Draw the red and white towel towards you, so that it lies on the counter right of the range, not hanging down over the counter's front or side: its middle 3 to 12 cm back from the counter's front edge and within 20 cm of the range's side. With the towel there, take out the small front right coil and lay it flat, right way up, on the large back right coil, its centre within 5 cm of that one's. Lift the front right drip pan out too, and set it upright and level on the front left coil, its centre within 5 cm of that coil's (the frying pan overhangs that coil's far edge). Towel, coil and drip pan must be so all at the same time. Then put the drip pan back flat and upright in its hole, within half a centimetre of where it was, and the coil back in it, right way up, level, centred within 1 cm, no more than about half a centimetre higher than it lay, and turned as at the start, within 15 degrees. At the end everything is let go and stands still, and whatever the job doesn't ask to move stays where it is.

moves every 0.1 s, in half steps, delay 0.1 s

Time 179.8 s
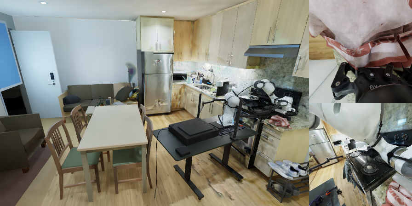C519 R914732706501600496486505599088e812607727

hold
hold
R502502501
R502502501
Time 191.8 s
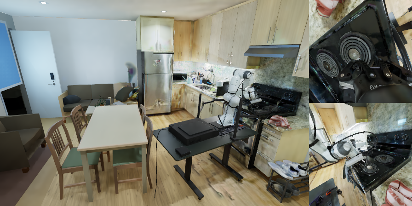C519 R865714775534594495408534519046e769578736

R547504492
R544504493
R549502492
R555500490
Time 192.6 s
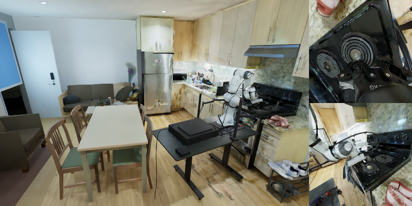C519 R866714775533594495408533520046e770578736

R573492486
R573492486
R573492486
R573492486
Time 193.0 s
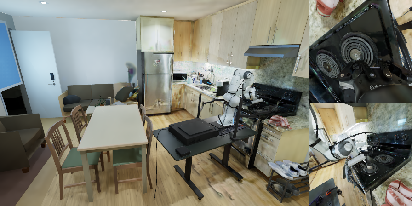C519 R866714775532594495408533519046e770578736

R573492486
R573492486
R573492486
R573492486
R573482488
R575470487
R577460487
R579448486
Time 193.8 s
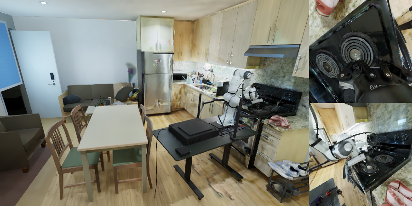C519 R866714775531595496407531520046e770578736

R579438488
R581426487497500495500
R583416487496500493500
R584406489498500490500
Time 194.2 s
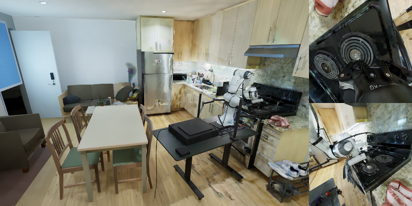C519 R866713775528596495406529520046e770578736

R584408489499498488500
R584410489499498488500
R584412489500498485500
R583418487500498485500
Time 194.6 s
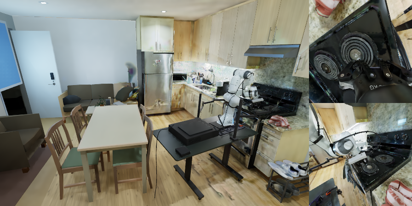C519 R867711776528596495406528520046e769578736

R579430478499498488500
R575438471498500490500
R572442467498500490500
R572444465496500491500
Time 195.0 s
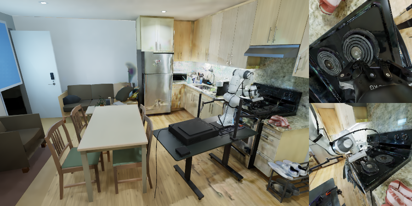C519 R868709778529596496407529520046e768577736

R571444463496500491500
R569446462496500493500
R568446460496500493500
R568448460496500493500
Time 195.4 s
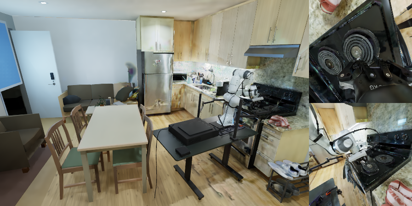C519 R868708779529595496407530520046e768577736

R568448458496500493500
R568450458494500493500
R565450457494500493500
R565452457494500493500
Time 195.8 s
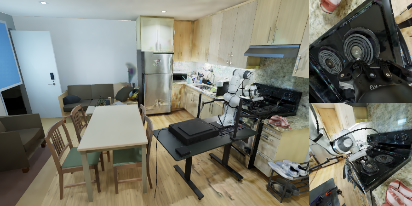C519 R869708779530595497407530520046e768577736

R565452455494500493500
R565454455494500493500
R564454453494500493500
R559456456492500485500
R552458460492500477500
R546462461490500469500
R540464463492502467500
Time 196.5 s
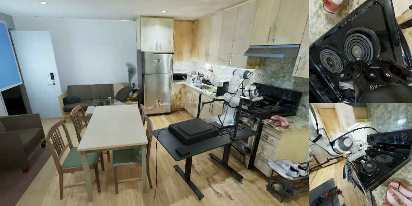C519 R869707780535593495408536518046e768577736

R533468461492504467500
R527470460493504471500
R525470461494504475500
R527468462493506473500
